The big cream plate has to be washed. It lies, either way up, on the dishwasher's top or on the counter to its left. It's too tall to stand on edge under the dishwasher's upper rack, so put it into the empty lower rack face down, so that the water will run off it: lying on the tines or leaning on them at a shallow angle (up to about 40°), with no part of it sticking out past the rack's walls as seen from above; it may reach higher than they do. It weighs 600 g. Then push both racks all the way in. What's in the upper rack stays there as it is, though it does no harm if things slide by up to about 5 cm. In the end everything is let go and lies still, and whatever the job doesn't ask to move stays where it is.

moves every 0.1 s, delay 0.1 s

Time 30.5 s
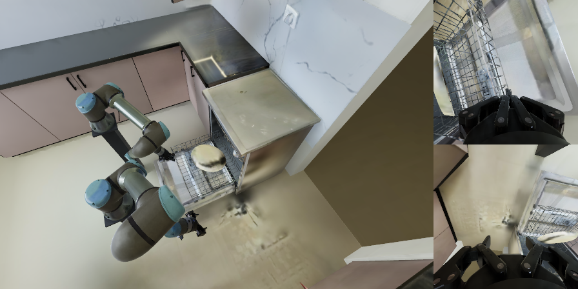C557 R481807308540588526444500583087 L414878451542591503410542493000

L540499515500499496500
L553499519501499494500
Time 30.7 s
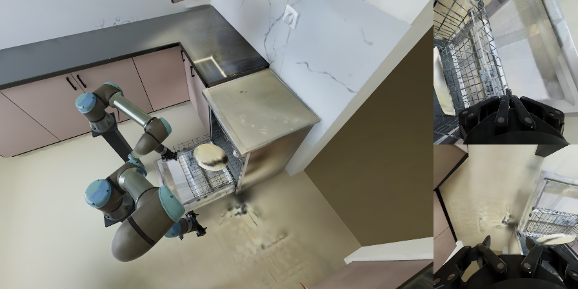C557 R481807308540588526444500583087 L419878453544590504411544493000

L560499523501499494500
L570498526501499492500
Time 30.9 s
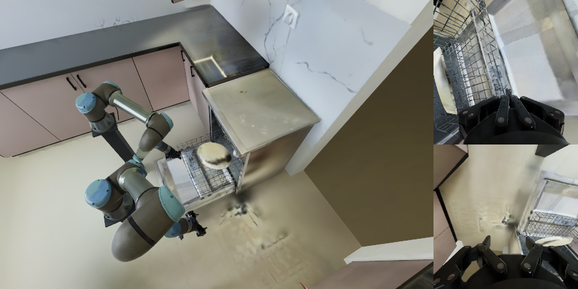C557 R481807308540588526444500583087 L430878457547588505412547493000

L573499528500498492500
L577498529501498492500
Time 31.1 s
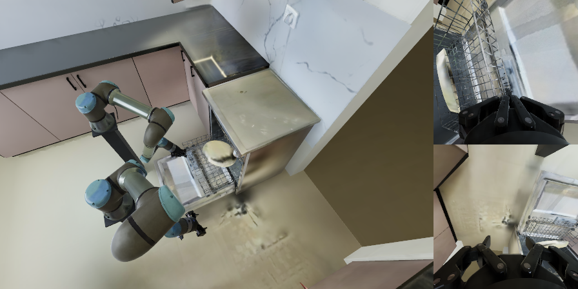C557 R481807308540588526444500583087 L446878463552585505415553492000

L577498529501498492500
L576498529501498492500
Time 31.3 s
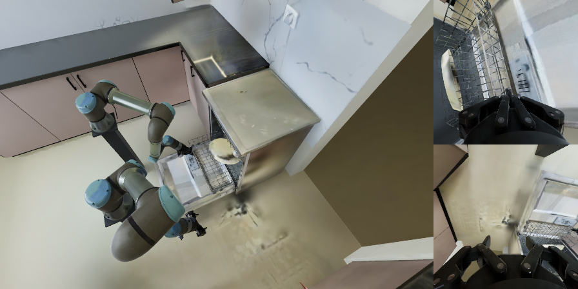C557 R481807308540588526444500583087 L457878467555583507417556491000

L576498529501498492500
L574500530501498492500
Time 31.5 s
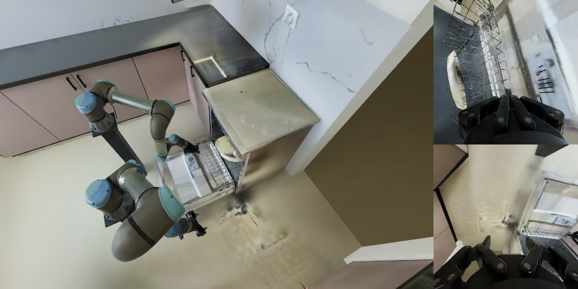C557 R481807308540588526444500583087 L475877473561579508421561490000

L573501530501498492500
L570501528501498492500
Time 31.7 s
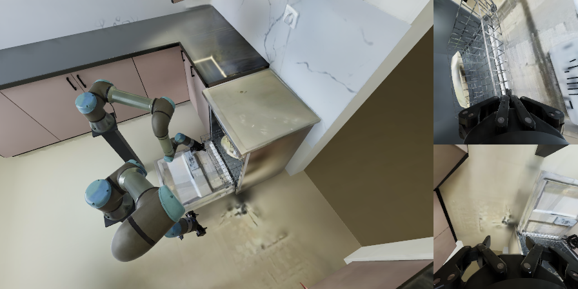C557 R481807308540588526444500583087 L485877477564577509424564490000

L567500527501498493500
L554501522501499495500
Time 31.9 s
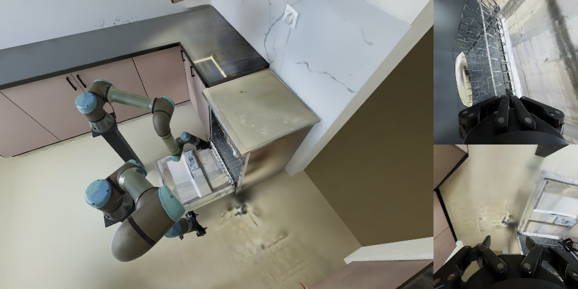C557 R481807308540588526444500583087 L498877482567573510427568489000

L543501518501499496500
L525503511
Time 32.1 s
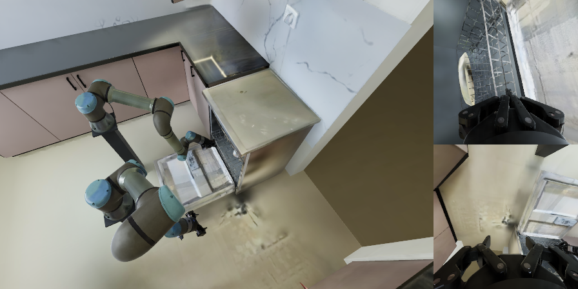C557 R481807308540588526444500583087 L508877486570571511430570489000

L515502507
L505502504
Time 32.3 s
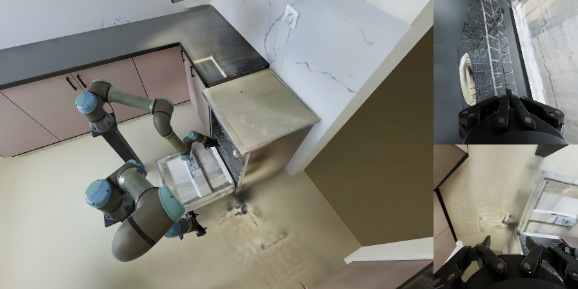C557 R481807308540588526444500583087 L511877487570571511430571489000

L503502502
L501502501
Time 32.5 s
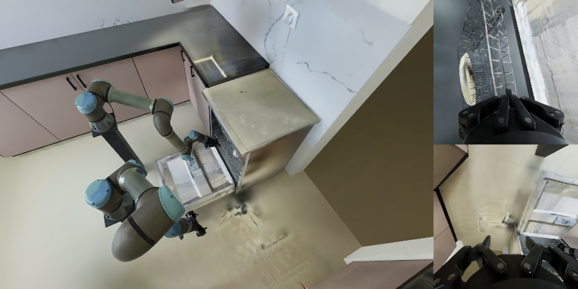C557 R481807308540588526444500583087 L511877487570571511430571489000

L500502501
L499502501
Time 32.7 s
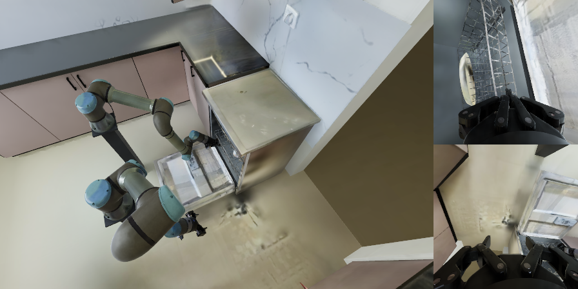C557 R481807308540588526444500583087 L511877487570571511430571489000

L499501501
L499501500
hold
L496499499
L493498498
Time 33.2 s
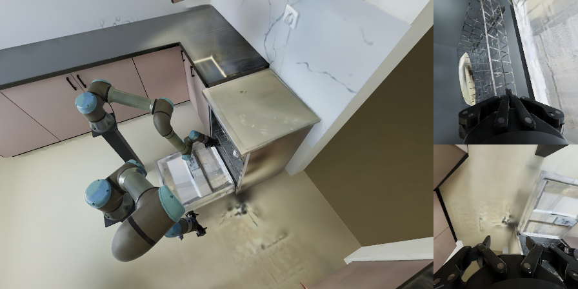C557 R481807308540588526444500583087 L511878487570571511430571489000

L486494494
L483489491
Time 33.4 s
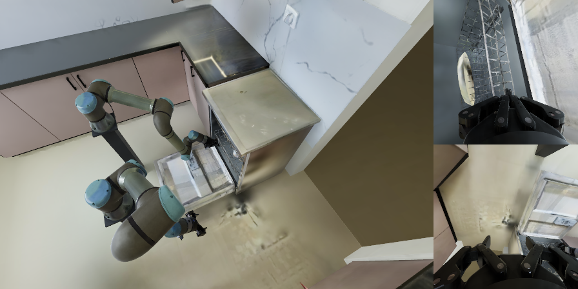C557 R481807308540588526444500583087 L507877486569571511430570489000

L476485489500500500514
L475482489500500499510
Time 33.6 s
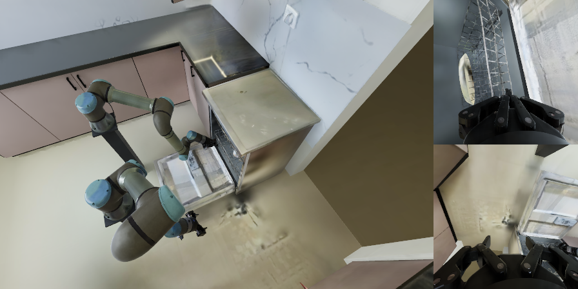C557 R481807308540588526444500583087 L502874485569571511430570489006

L475480488500500499526
L476480489499500499514
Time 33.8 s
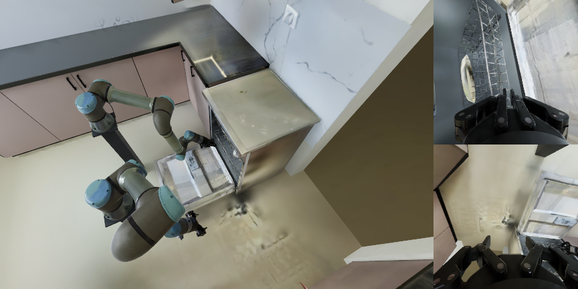C557 R481807308540588526444500583087 L499872484570571512430571489011

L476479489499500500532
L476479490500500500520
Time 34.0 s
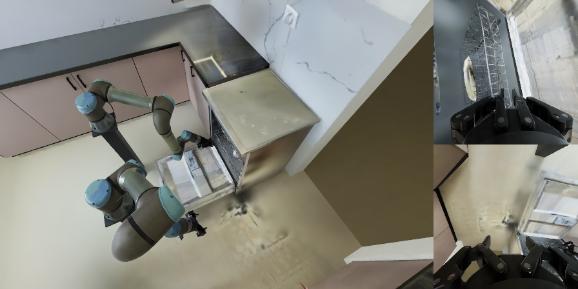C557 R481807308540588526444500583087 L494869482570571511430571489026

L477480490500500500531
L478481490500500500519
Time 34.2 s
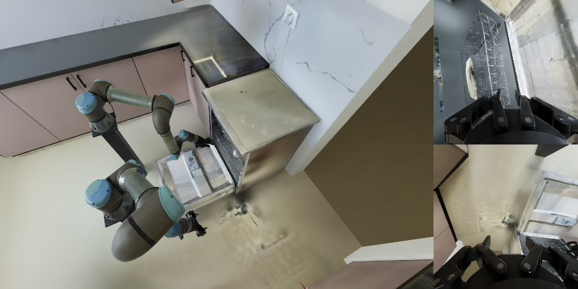C557 R481807308540588526444500583087 L488864480569571511430570489049

L482484491500500500524
L485486492500500500512
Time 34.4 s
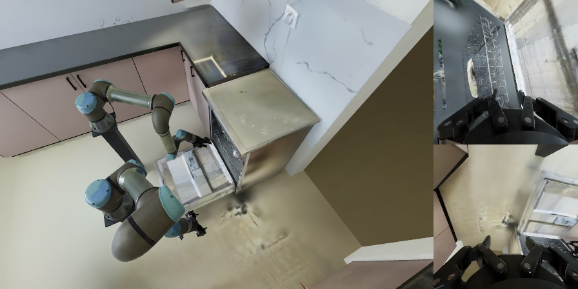C557 R481807308540588526444500583087 L485862479569571511430570489058

L491490495500500499512
L494492496
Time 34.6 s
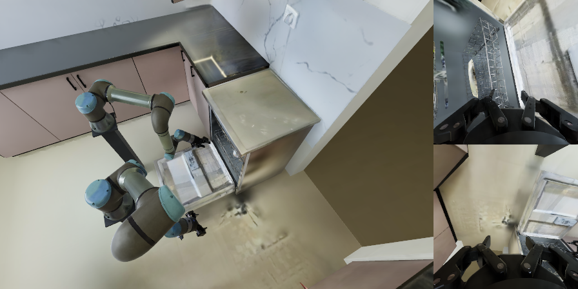C557 R481807308540588526444500583087 L483861478569571511430570489067

L499496498
L500498498
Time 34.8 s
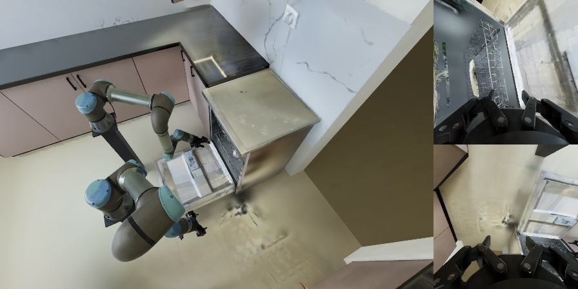C557 R481807308540588526444500583087 L482860478570571512430571489070

L502498498
L501498499
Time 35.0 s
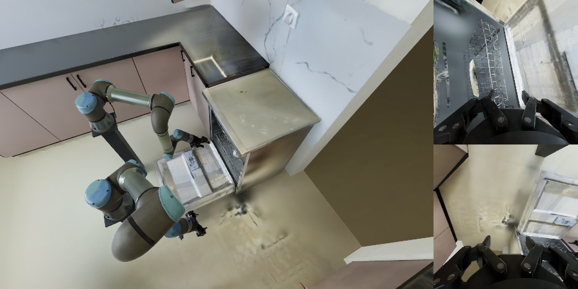C557 R481807308540588526444500583087 L483860478570571512430571489070

L501498499
hold
hold
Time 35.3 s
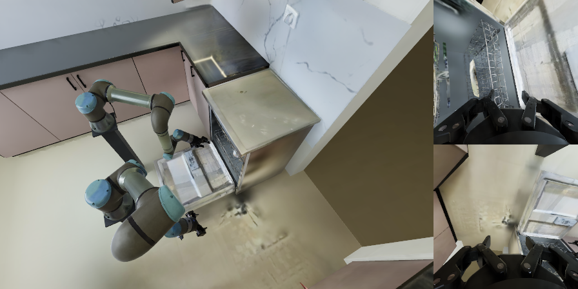C557 R481807308540588526444500583087 L483860478570571511430571489070

hold
hold
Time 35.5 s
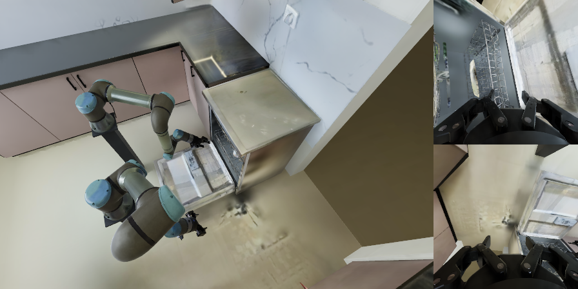C557 R481807308540588526444500583087 L483859478570571511430571489070

hold
hold
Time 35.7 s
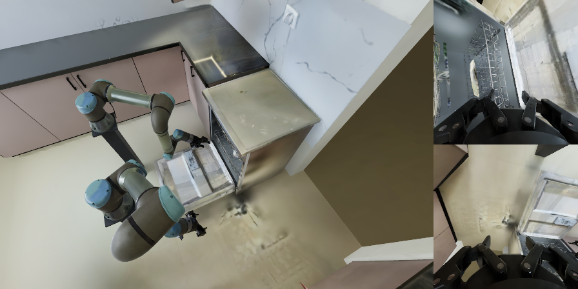C557 R481807308540588526444500583087 L483859478570571511430571489070

hold
hold
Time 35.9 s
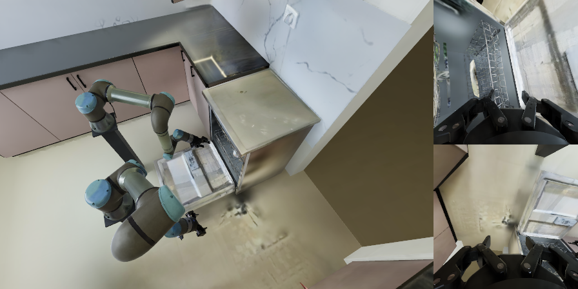C557 R481807308540588526444500583087 L483859478570571511430571489070

hold
hold
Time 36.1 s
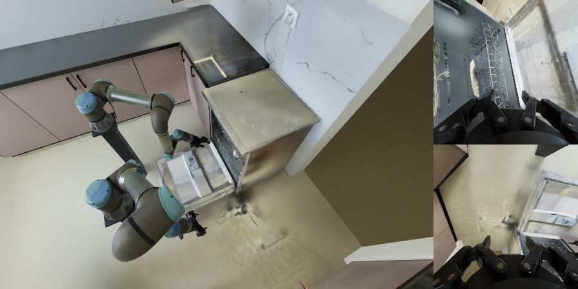C557 R481807308540588526444500583087 L483859478570571511430571489070

hold
hold
